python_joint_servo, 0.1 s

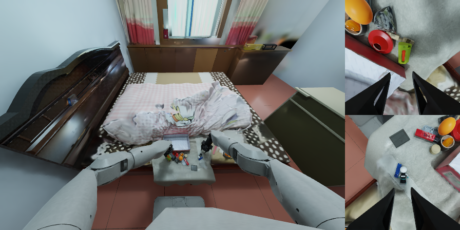R joints -46 -19 91 19 12 54 51, 526 -246 71, -36 31 -88, 65 76 0, 36. L joints 42 26 -91 -64 -40 4 53, 508 114 86, 9 7 -99, -64 76 -1, 50. Torso joints -249. Base. Camera 160 58 1040, 66 0 -75, 0 -100 -1
right.servo_j([-0.801, -0.331, 1.595, 0.332, 0.215, 0.941, 0.898])
right.gripper.move(0.036)
left.servo_j([0.730, 0.462, -1.580, -1.118, -0.705, 0.070, 0.925])
left.gripper.move(0.050)
torso.move(-0.249)
base.move(0.000, 0.000, 0.000)

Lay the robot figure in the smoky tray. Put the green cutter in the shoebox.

right.servo_j([-0.801, -0.330, 1.595, 0.331, 0.215, 0.941, 0.898])
right.gripper.move(0.035)
left.servo_j([0.727, 0.461, -1.580, -1.118, -0.705, 0.070, 0.926])
left.gripper.move(0.051)
